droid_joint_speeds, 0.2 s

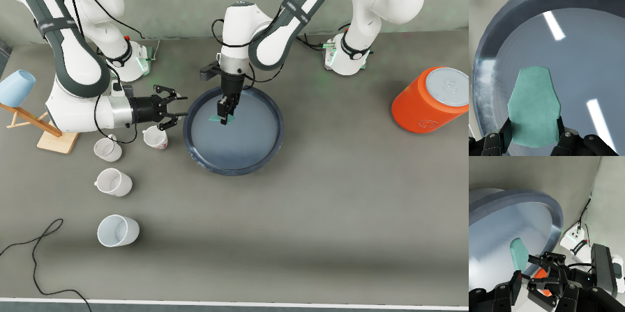R joints 12 3 7 -128 61 105 102, 384 -158 277, -40 76 -52, -74 7 67, 49. L joints -49 15 -10 -120 49 151 19, 385 -23 190, 48 -18 -86, -77 39 -51, 54. Camera 799 40 936, -34 -5 -94, 0 100 -5

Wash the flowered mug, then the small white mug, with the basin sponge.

[0.10, 0.08, 0.09, -0.05, 0.14, 0.20, -0.05, 0.45, -0.13, -0.24, 0.04, -0.18, 0.83, 0.14, -0.26, 0.85]
